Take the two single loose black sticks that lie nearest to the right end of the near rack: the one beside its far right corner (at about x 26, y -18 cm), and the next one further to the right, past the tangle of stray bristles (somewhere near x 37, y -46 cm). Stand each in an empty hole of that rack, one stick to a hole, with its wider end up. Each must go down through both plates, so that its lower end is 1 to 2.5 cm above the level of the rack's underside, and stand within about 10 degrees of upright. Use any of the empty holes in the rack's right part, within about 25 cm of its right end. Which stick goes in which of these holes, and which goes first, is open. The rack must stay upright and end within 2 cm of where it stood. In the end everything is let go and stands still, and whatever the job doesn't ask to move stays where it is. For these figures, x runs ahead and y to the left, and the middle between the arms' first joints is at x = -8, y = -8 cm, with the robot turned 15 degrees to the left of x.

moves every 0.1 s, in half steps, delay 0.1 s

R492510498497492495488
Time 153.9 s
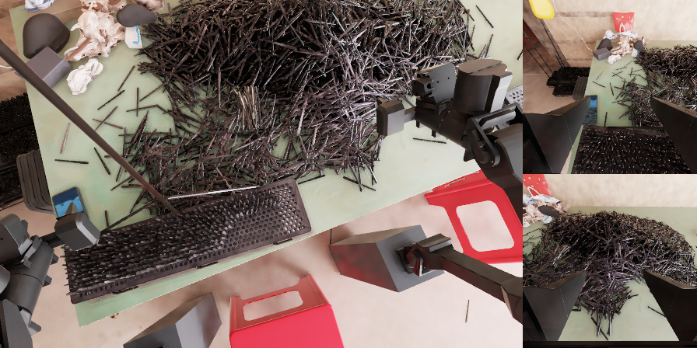C575 R571639333473564572594500535087 L402634266472560575593498536086

R485520496496486491488
R481524495495482488500
R483522495495484488500
R483518495495482488487
R483520494494482490489
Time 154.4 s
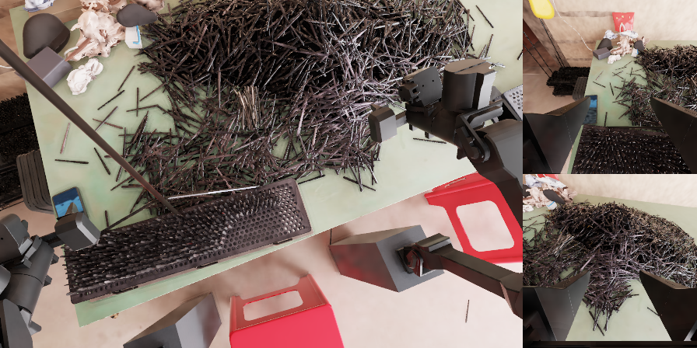C575 R567644332470569566589495546070 L402634266472560575593498536086

R482522491494480490500
R483522494496482491500
R485522494496484491486
R484524492494482490488
R482524491494480490500
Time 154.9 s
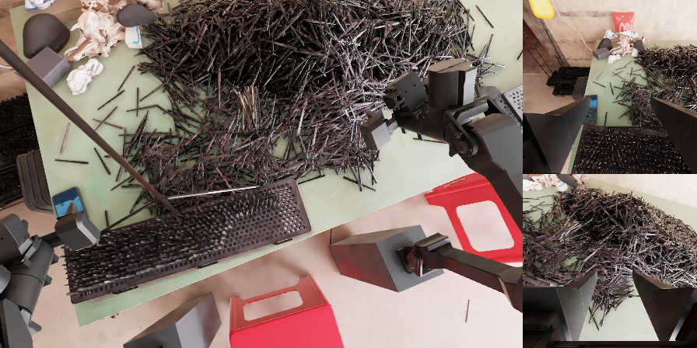C575 R562649330466574558580490560050 L402634266472560575593498536086

R484518492496482491500
R484518492496482491487
R484522490496482491489
R482522489496480491500
R484518490496482493500
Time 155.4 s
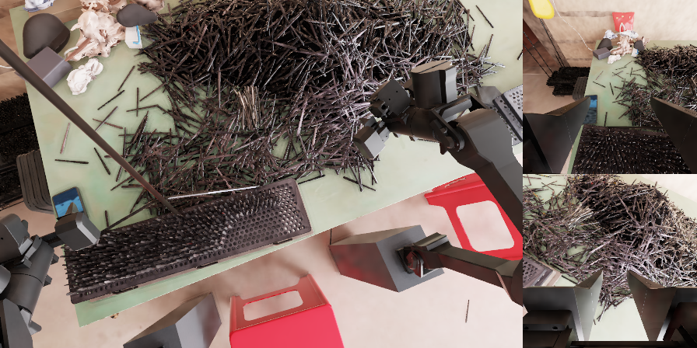C575 R558655328464579549568487572039 L402634266472560575593498536086

R486518490496480493486
R487520488496480493488
R483522487496478493500
R484520490496482493500
R485520488496480493490
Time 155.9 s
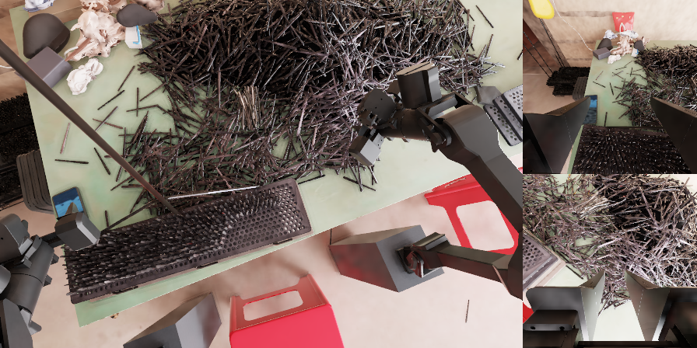C575 R554660325461584539554486583029 L402634266472560575593498536086

R485520486496480493492
R483518485495478495500
R487518488495482495500
R487516486497480495500
R488518484497478495500
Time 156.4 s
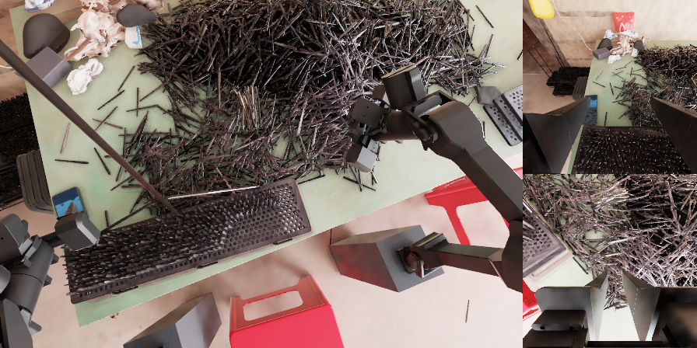C575 R550665321460587529539488591020 L402634266472560575593498536086

R484520481495478495500
R487518486495482495500
R487516486497482497500
R488518484495478497500
R486520482495476495500
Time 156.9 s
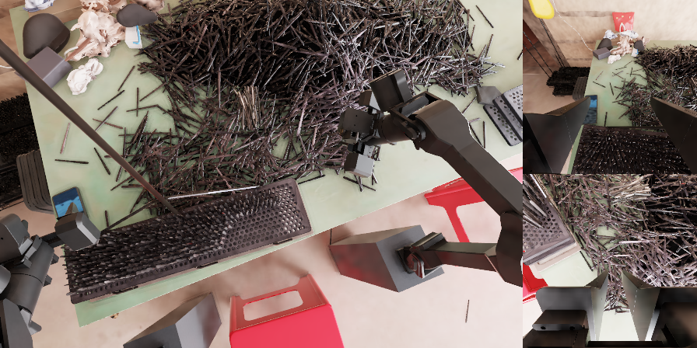C575 R547669317459589519522490597020 L402634266472560575593498536086

R489514485497482497500
R489516485497482497500
R490518483495480497500
R488518482495478497500
R489514485496480499500
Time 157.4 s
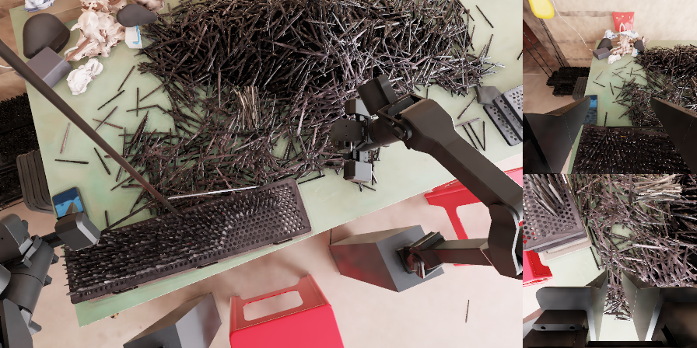C575 R544674313460591507504494600020 L402634266472560575593498536086

R491512485496482499500
R491510487496484499500
R491510487498486499500
R493510488498488499500
R495508488498488499500
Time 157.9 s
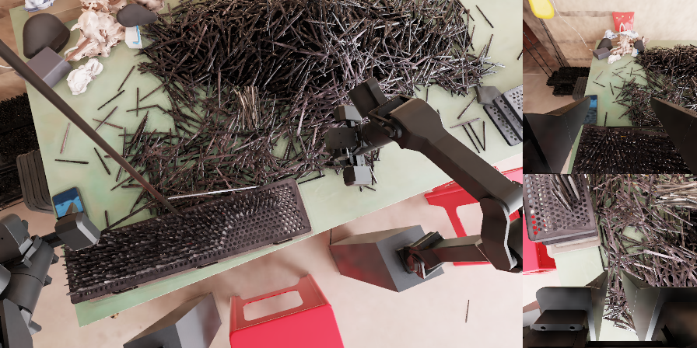C575 R542677309460592499490497599020 L402634266472560575593498536086

R494508492498488499500
R496506493498492499500
R496504493498492499500
R498504493498492499500
R496504493498492501500
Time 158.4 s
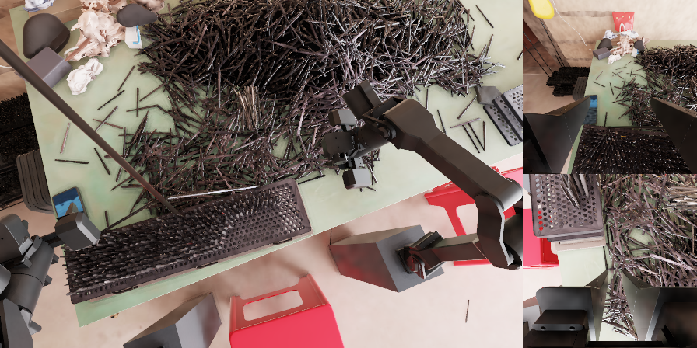C575 R541679307461592494482499598020 L402634266472560575593498536086

R496504493498492501500
R495506495498494499500
R498506493498492499500
R498504493498492499500
R496504493498492499500
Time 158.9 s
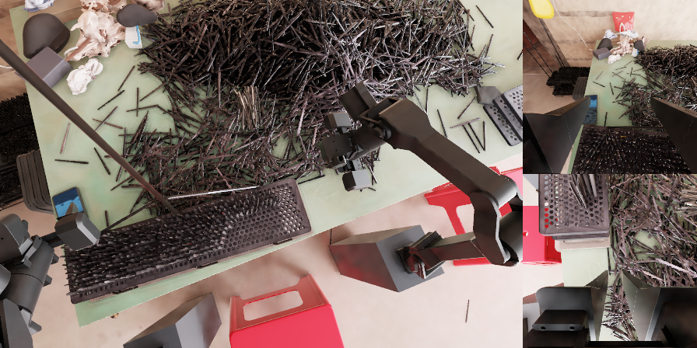C575 R540680305462592490475501597020 L402634266472560575593498536086

R495506495498494499500
R496504493499492502500
R498506493498492501500
R497504495
hold
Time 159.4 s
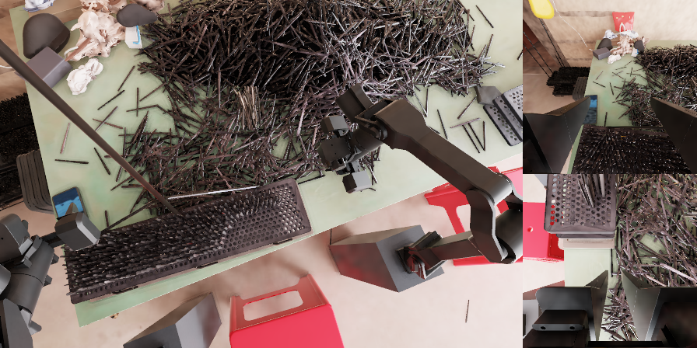C575 R539681303462591486469502595020 L402634266472560575593498536086

hold
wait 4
R500512500
R502524501
R502532499
R502530501
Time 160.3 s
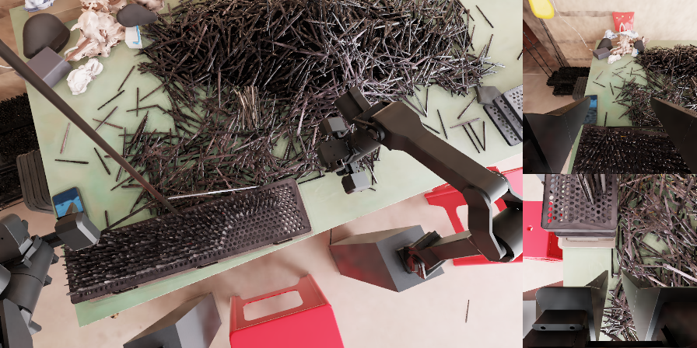C575 R539684303462591485469502595020 L402634266472560575593498536086

R502530501
R501528502
R504530501
R502528501
R502528501
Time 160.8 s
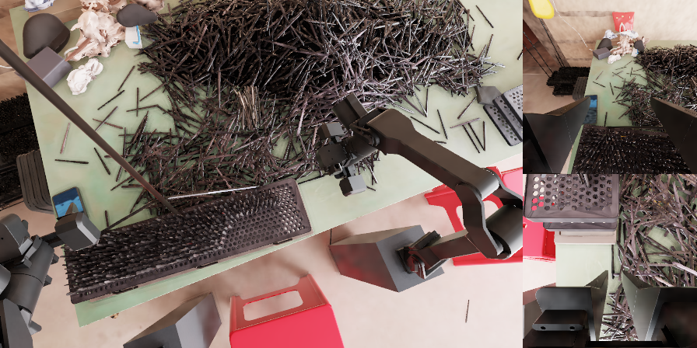C575 R540692303462591485469502595020 L402634266472560575593498536086

R502530501
R504530501
R501524502
R502522501502498501500
R502522501
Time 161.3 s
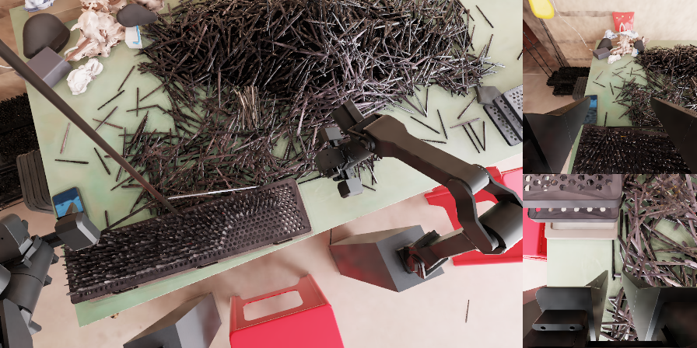C575 R540699303462591486469502595020 L402634266472560575593498536086

R502520501
R502518501
R502516501
R499514502
R500510500
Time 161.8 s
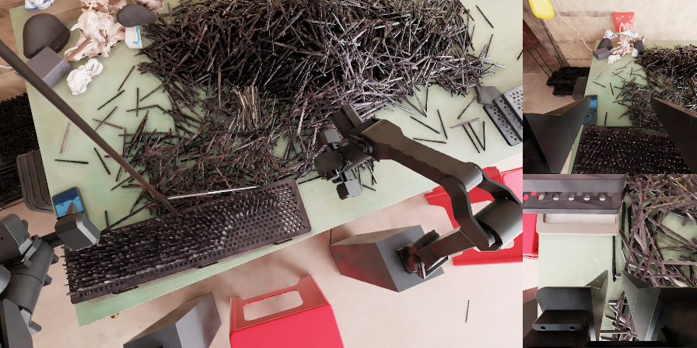C575 R540703303462591486469502595020 L402634266472560575593498536086

R499508502
R502510501
R502512501
R500510500
R500510500
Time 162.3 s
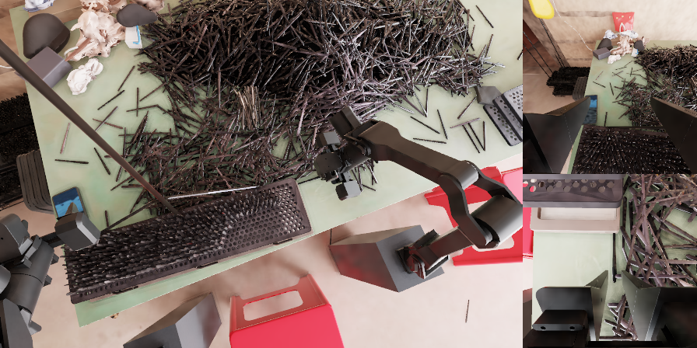C575 R541705303462591486469502595020 L402634266472560575593498536086

R500510500
R502510501
R502510501
R502510501
R500510500
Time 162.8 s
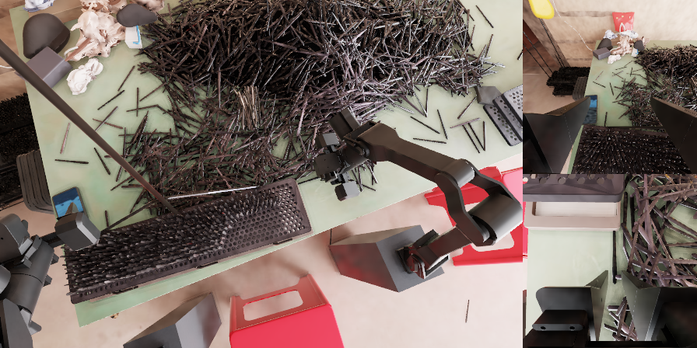C575 R541708303462591486469502595020 L402634266472560575593498536086

R500510500
R502508501
hold
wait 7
R501500498498500499495
R500502500498500499495
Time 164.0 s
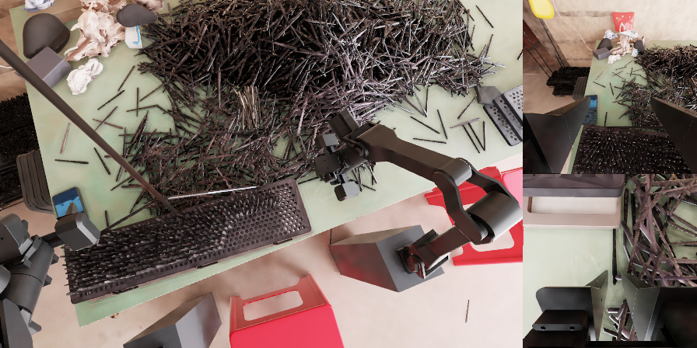C575 R541709303462591486468501595018 L402634266472560575593498536086

R500500500500500500493
R501500498500500500495
R501500498501500498495
R501500498500500500496
R501502498498500499495
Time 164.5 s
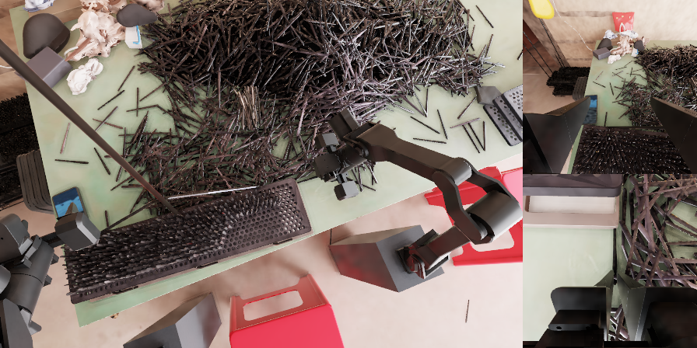C575 R540709304462591487468501595003 L402634266472560575593498536086

hold
hold
hold
R511498497500498500506
R522494495
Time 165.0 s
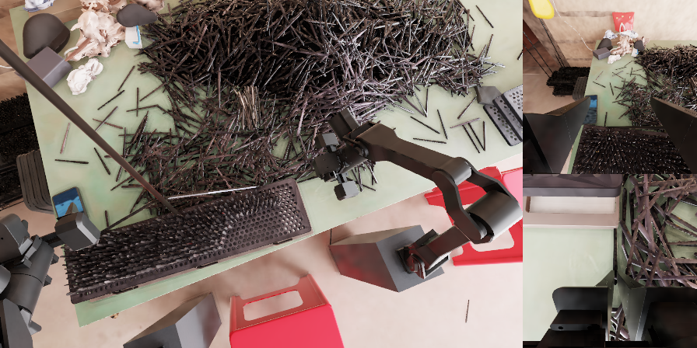C575 R541709303461591486468501595003 L402634266472560575593498536086

R522492493
R516484500502504501500
R512476503502506501500
R512470503501508502500
R513470505501508502500
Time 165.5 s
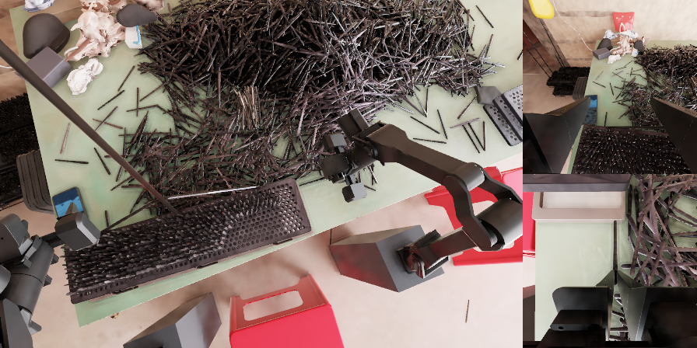C575 R546706302462591486470502595003 L402634266472560575593498536086

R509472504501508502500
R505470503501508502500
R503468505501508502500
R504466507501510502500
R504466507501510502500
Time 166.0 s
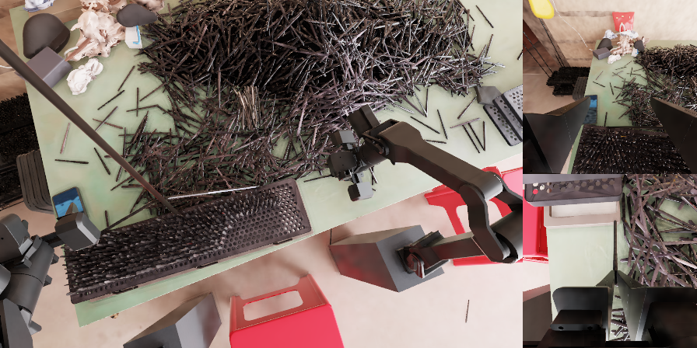C575 R548700302461591489477502597003 L402634266472560575593498536086

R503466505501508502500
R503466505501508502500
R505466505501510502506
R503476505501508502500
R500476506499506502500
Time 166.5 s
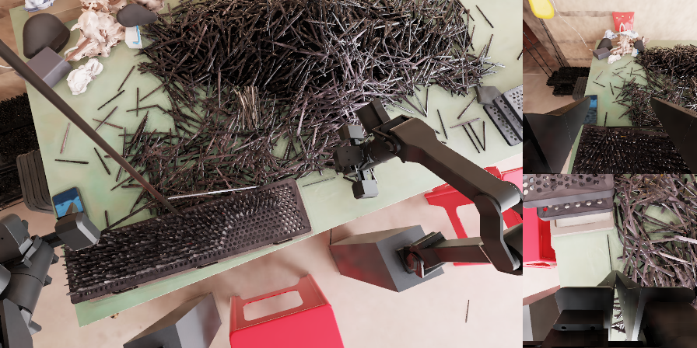C575 R550692303459591492485502599000 L402634266472560575593498536086

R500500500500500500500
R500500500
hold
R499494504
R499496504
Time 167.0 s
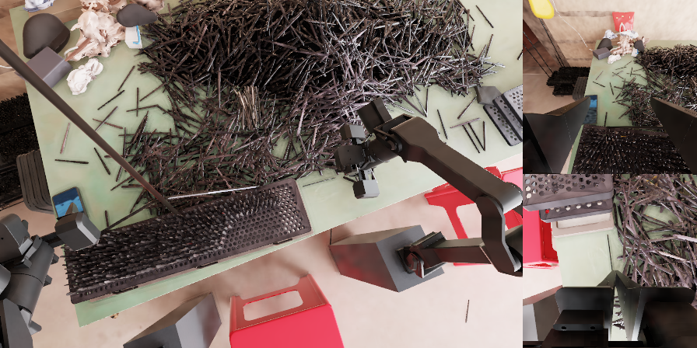C575 R550692303459591492485503599000 L402634266472560575593498536086

R497496503
R497508503502498501514
R496520501502496501513
R496526499500494500510
R496526499500492500500
R496524501502492501500
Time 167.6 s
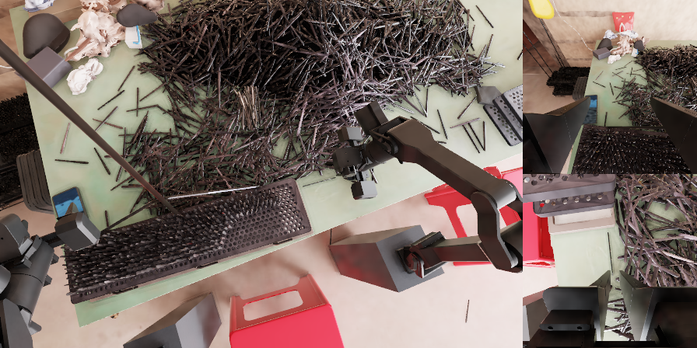C575 R550696303460591491482502598013 L402634266472560575593498536086

R496520501502494501500
R496514501
R496510501500496500509
R496514499500496500509
R498514501502496501505
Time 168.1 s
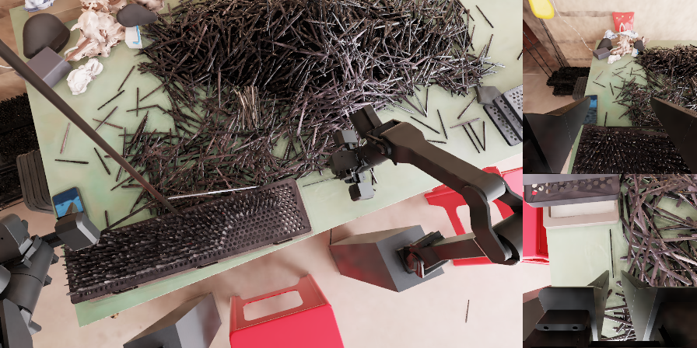C575 R549701302461591489477502597023 L402634266472560575593498536086

R498514499
R498512499
R498510501500498500500
R498508501
R498508501500498500500
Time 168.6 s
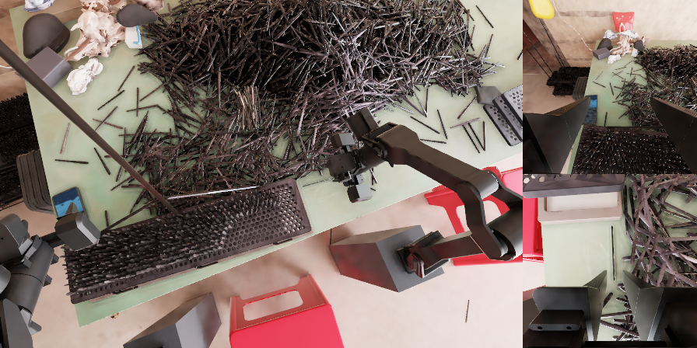C575 R549704302461591488476502597023 L402634266472560575593498536086

R498508499
R498506501502498501500
R499508502
R500510500
R499508502
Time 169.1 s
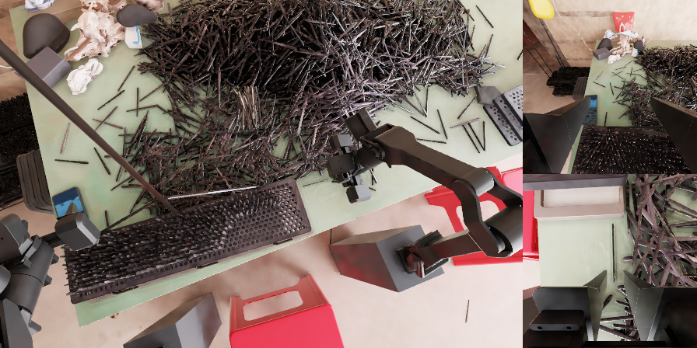C575 R549706302461591488475502597023 L402634266472560575593498536086

R498506501
R498508501
R499508502
R497506503
hold
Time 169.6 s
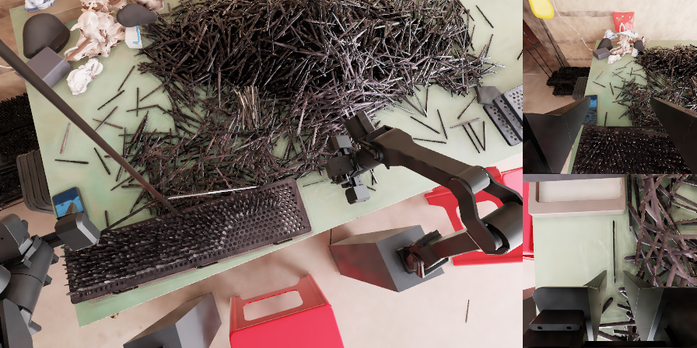C575 R548708302461591488474502597023 L402634266472560575593498536086

hold
hold
hold
R500498500500498500495
R500498500500498500495
R500500500500500500492
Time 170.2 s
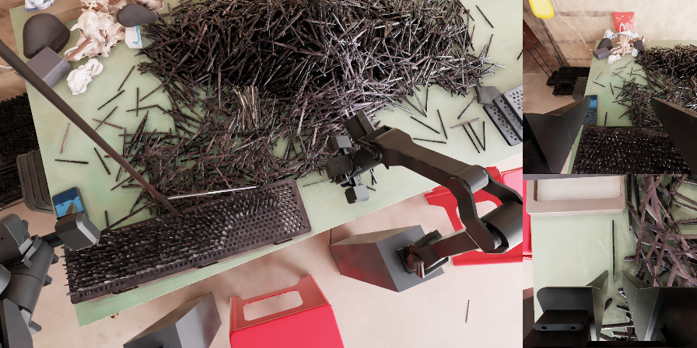C575 R548709302461591488474502597017 L402634266472560575593498536086

R500500500500500500493
R500500500500500500495
R500500500500500500496
R500500500500500500495
hold
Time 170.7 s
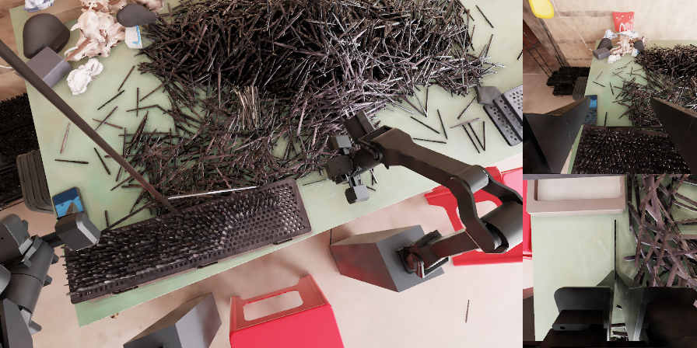C575 R548709302461591488474501596001 L402634266472560575593498536086

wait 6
R500488500
R502476501499504502500
R504470501
R504474501500506500500
R501472502500506500500
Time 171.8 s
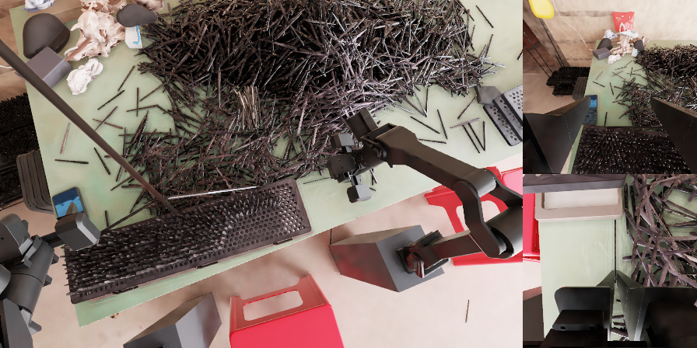C575 R549704302460591489476502597001 L402634266472560575593498536086

R504470501500508500500
R506470502499510502500
R505470503501510502500
R505470503500510500500
R506470502500510500500
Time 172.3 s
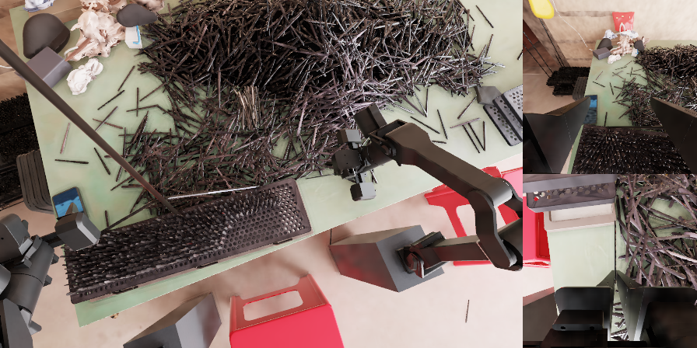C575 R550697303459591492483501599001 L402634266472560575593498536086

R506472502499510502500
R503476503501508502500
R503474503502508501500
R504472501500508500500
R505470503500510500500
